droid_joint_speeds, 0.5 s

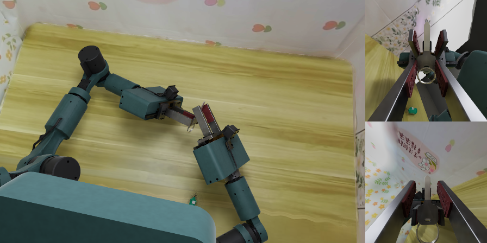R joints 112 -104 51 96 -7 2 -137, 402 -50 195, 79 58 19, 49 -42 -76, 29. L joints -152 -121 70 -47 -66 105 46, 386 -26 169, -33 -90 27, -49 41 77, 23. Camera 163 -54 859, 30 6 -95, 20 -98 0

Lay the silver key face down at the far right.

[0.00, 0.00, 0.00, 0.00, 0.00, 0.00, 0.00, 1.00, 0.00, 0.00, 0.00, 0.00, -0.01, 0.00, 0.00, 0.53]
